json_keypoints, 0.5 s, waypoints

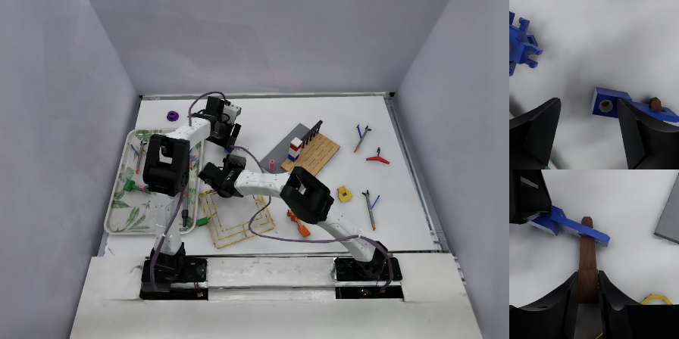R 375 117 20, 87 -19 -45, -26 -96 -10, 20. L 480 165 39, 46 -26 -85, -47 -88 1, 62. Camera -173 54 959, 50 0 -87, -1 -100 0
{"right": {"points": [270.7, 139.9, 74.0, 380.6, 136.3, 21.8, 370.3, 98.1, 18.0]}, "left": {"points": [425.3, 196.0, 140.8, 461.0, 128.8, 39.4, 500.0, 201.2, 38.5]}}

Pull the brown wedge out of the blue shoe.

{"right": {"points": [248.3, 144.5, 77.2, 355.3, 134.7, 22.8, 350.9, 115.3, 21.3]}, "left": {"points": [423.4, 200.4, 135.6, 458.6, 137.2, 31.6, 496.2, 209.6, 32.3]}}
